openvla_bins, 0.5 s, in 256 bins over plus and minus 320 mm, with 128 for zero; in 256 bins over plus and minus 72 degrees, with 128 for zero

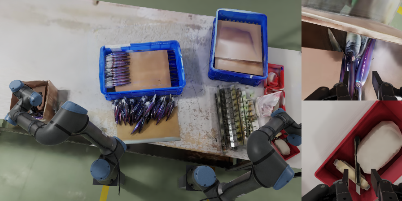R 907 244 1561, -1 38 93, -37 86 -35, 35. L -791 80 1605, -3 54 84, 27 81 -52, 37. Camera 1629, 0 -38 -93

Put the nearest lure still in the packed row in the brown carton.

128 128 128 128 128 128 102 125 111 92 128 128 128 105
